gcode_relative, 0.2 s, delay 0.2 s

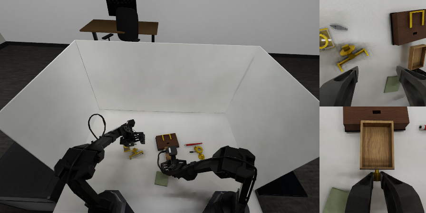R 255 -38 57, 55 2 -83, 11 -99 5, 13. L 335 173 143, 17 -34 -92, 0 -94 35, 67. Camera -114 69 943, 70 -3 -72, -1 -100 3

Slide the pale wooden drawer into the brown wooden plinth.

T1 G91 G1 X4.1 Y0.3 Z-5.3 A0.7 B1.1 C0.5 S0.0
T2 G91 G1 X0.0 Y0.0 Z0.0 A0.0 B-0.1 C0.0 S68.3
